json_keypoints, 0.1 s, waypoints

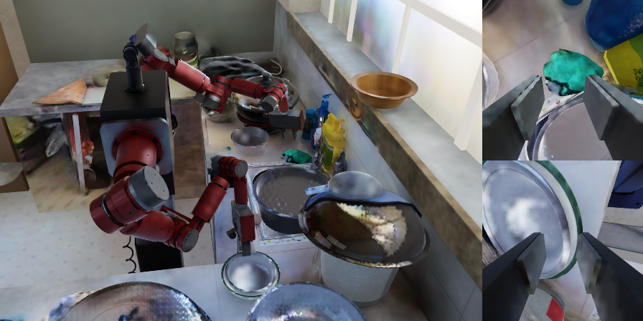R 302 -263 101, 2 -34 -94, -8 94 -34, 32. L 604 390 125, 26 22 -94, 85 -51 12, 40. Camera 153 -1248 1134, 11 82 -56, 99 -14 0
{"right": {"points": [299.7, -222.7, 214.1, 303.7, -287.7, 110.1, 299.5, -239.2, 92.5]}, "left": {"points": [572.1, 363.2, 237.6, 629.3, 374.1, 128.5, 578.5, 404.9, 121.4]}}

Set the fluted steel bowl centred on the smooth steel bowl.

{"right": {"points": [299.2, -208.1, 251.8, 304.3, -276.4, 148.8, 299.4, -220.0, 128.6]}, "left": {"points": [572.4, 362.8, 238.7, 629.2, 373.7, 129.3, 578.2, 404.7, 122.4]}}
